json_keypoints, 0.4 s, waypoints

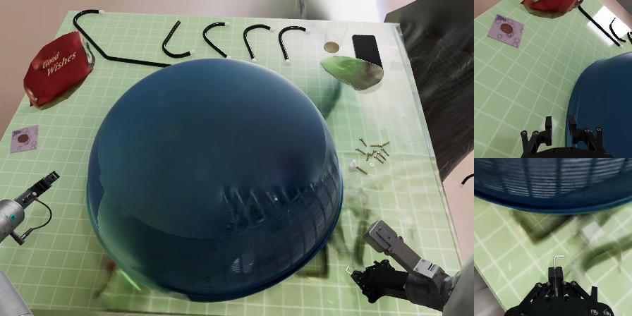R 310 -47 34, 36 51 -78, 81 -59 -1, 2. L 461 645 92, 84 0 -55, 34 -79 51, 23. Camera 17 187 858, 57 4 -82, 6 -100 0
{"right": {"points": [266.0, -108.4, 127.2, 300.8, -40.5, 33.9, 318.7, -53.4, 33.8]}, "left": {"points": [360.6, 645.1, 158.0, 468.1, 628.4, 103.0, 453.7, 662.1, 81.2]}}

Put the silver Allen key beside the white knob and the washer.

{"right": {"points": [403.5, -152.6, 140.4, 459.3, -99.6, 47.7, 471.1, -115.8, 47.7]}, "left": {"points": [360.6, 645.1, 157.8, 467.9, 628.8, 102.6, 453.8, 661.6, 81.3]}}
